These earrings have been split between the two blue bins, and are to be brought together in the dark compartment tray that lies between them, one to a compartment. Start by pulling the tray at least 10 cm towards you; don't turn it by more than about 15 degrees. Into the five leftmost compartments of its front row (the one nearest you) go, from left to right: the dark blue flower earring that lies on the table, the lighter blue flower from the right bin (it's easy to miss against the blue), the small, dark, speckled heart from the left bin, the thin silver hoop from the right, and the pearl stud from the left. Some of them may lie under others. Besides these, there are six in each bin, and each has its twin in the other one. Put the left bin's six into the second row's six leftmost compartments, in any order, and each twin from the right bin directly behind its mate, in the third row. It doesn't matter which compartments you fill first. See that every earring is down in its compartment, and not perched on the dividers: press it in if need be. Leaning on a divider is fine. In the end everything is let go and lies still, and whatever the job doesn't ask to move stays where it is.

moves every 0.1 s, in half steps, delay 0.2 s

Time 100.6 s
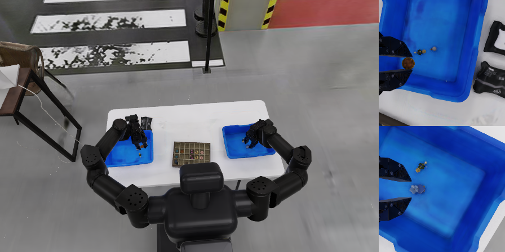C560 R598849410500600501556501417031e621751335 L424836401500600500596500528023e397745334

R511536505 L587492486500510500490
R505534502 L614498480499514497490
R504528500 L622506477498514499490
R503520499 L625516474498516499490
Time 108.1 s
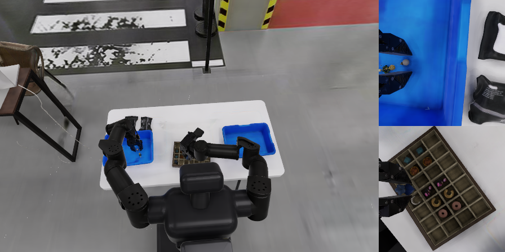C560 R494845384499600500579500439022e574767355 L411860407500600500598500517031e415751347

R486536498
R493526495
R499520497e493490506
R497516497e491486509
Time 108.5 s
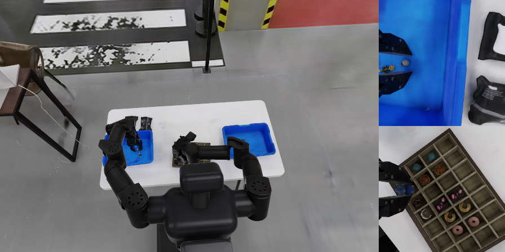C560 R486851383500600500580500440022e564767356 L411860407500600500598500517031e415751347

R498506504
hold
hold
hold
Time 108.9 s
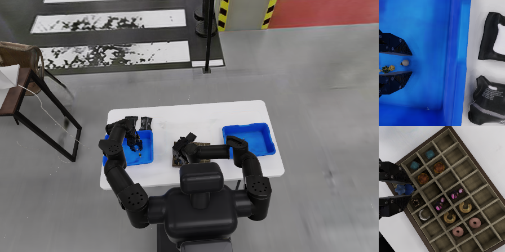C560 R487853382500600500580500440022e563765357 L411860407500600500598500517031e415751347

hold
hold
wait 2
R500500500500500500514 L500500500500500500476
R501500498500500500512 L500500500500500500476
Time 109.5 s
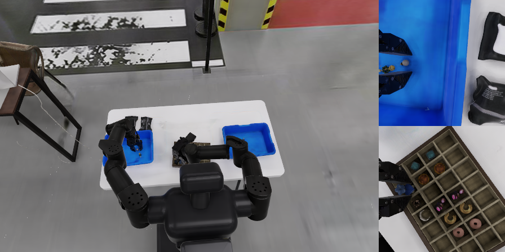C560 R486854382500600500580500440022e563765357 L411860407500600500598500517031e415751347

R500500500500500500509 L500500500500500500483
hold
hold
hold
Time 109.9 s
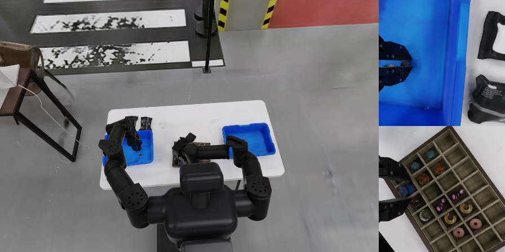C560 R486854382500600500580500440032e563765357 L412860408500600500598500517011e415751347

hold
L498500499500500500504
hold
R502480501
R506462501
R543454517 L501490498
R578456530500498500500 L501480498
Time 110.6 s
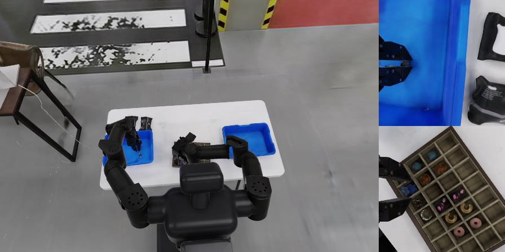C560 R486851382500600500580500440033e565764358 L411860407500600500598500517011e414751347

R608464543503496499500 L506462501
R618470545e603456499 L512450503
R626474547501496498500e603454491 L522442501
R628472548503492497500 L530440496
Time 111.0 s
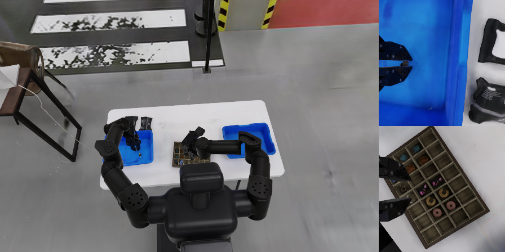C560 R503843388500600500581500442033e580758359 L410855406499600499598501518011e410749345

R626474547503492499500 L536442492
R626474547503494499500 L539444491
R629476550503494499500 L534454491
R629478550503494499500 L529462493
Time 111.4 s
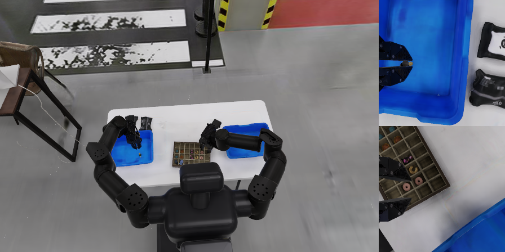C560 R529838397501600502585500447033e599750355 L415844404499600499598501518011e403746340

R632484554503496497500 L521472496
R631490551503496497500e542488468 L517478501
R633500550503496499500e531496474 L510488502
R632506547503496499500 L505494504
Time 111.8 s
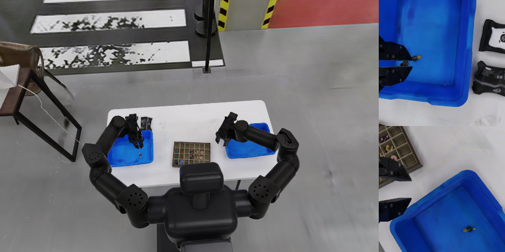C560 R555835407501600503588500452033e611743349 L419838402500600499598500518011e399745337

R632522547 L503496503
R626536547501500498500 L503496503
R601550534 L504496502
R578554526 L504496502
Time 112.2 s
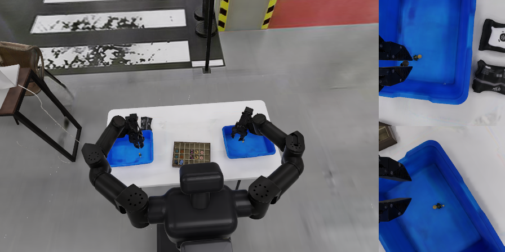C560 R580838417501600505590502456033e614742346 L420837402500600500598500517011e399745337

R542550510 L503496503
R522540501 L503498503
R503522497
R503508497e496512498
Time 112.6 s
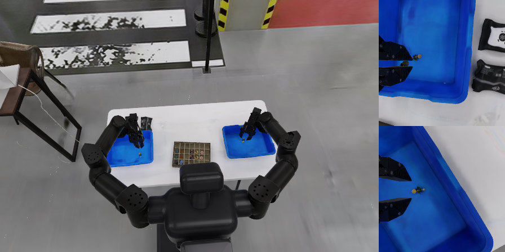C560 R593847422502600505590501456033e609745350 L420836403500600500598500517011e399744337

R503504497
hold
hold
hold
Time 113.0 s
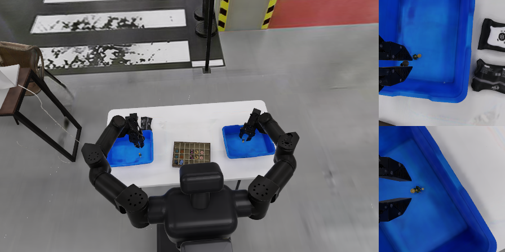C560 R593849422502600505590501456033e608747350 L420836403500600500598500517011e399744337

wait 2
R502508505500500500494 L515496496
R505516509500500500494 L532490492
R503528508 L564492484
R507536510 L584494478
R505532504 L610498470
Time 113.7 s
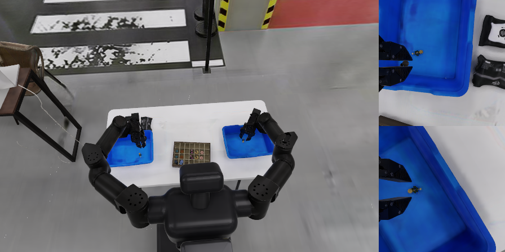C560 R594851423502600505590501456028e606748352 L425835402500600500598500518011e399745337

R504526500 L619502467
R503520497 L629508465
R500516496 L626514466
R499512497 L625520465
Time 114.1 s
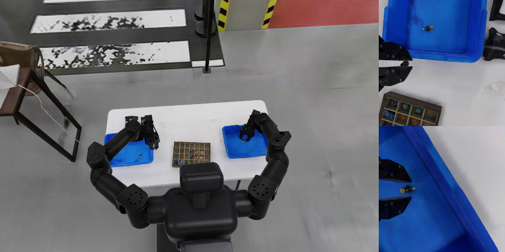C560 R595857424502600505590501455028e600750354 L447834397500600501598500519011e401748337

R499512497 L623524464
R498510499 L621526464
R501508498 L621528464
R499504497 L620528466
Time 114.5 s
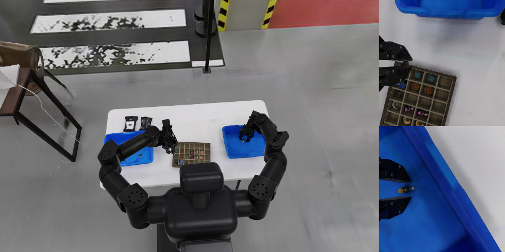C560 R595859424502600505590501455028e598752355 L473838392500600501598500518011e410754342

L620528466498504499500e578516532
L610528470e578508532
L596526477
L564534484
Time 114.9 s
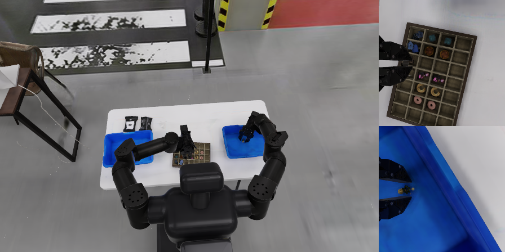C560 R594860424502600505590501456028e597752355 L498843385501600500599499517011e424760347

L536544488
L509538495e521498507
L502526495e511488509
L494516504
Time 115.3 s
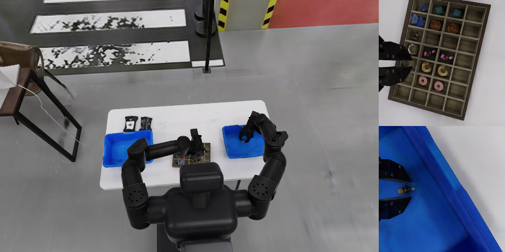C560 R594860424502600505590501456028e597752355 L511850382502600500599499516011e435763350

L496512500
L498506499
L498504499
L499504497
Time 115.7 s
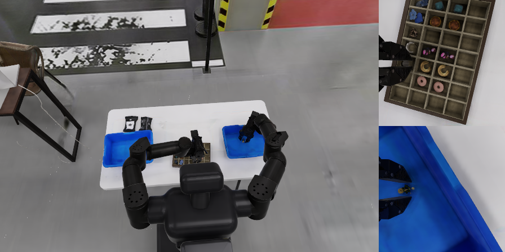C560 R594860424502600505590501456028e598752355 L511853382501600500599499517011e437762351

L497504497
L499502497
hold
hold
R500500500500500500482 L498500499500500500517
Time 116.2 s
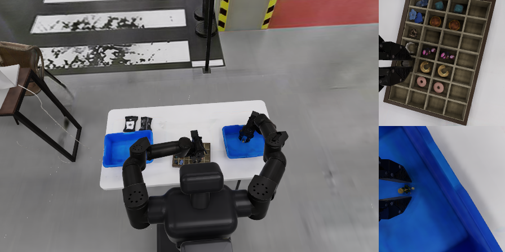C560 R594860424502600505590501456028e598752355 L511853382501600500599499517011e437762351

R500500500500500500482 L498500499500500500517
R500500500500500500487 L500500500500500500514
R500500500500500500493 L500500500500500500506
R500500500500500500493
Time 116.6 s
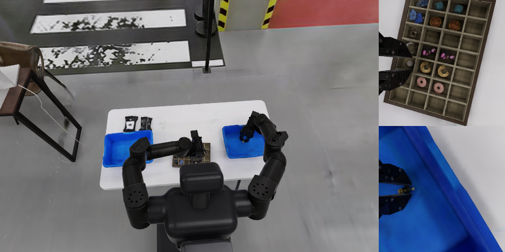C560 R594860424502600505590501456017e598752355 L511853382501600500599499517024e437762351

R500500500500500500493
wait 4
L498482499
L496464500
R500492500 L463454510
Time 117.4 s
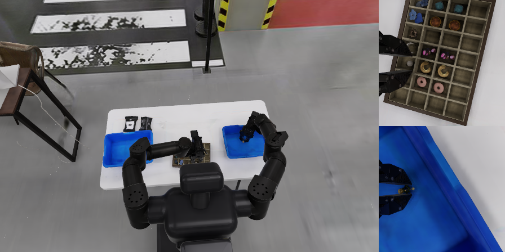C560 R594860424502600505590501456017e598752355 L511853382501600500599499516027e436761351

R500482500 L427452516
R498464504 L394460521e413452490
R494452504 L384464521e410450482
R486444502 L370470522
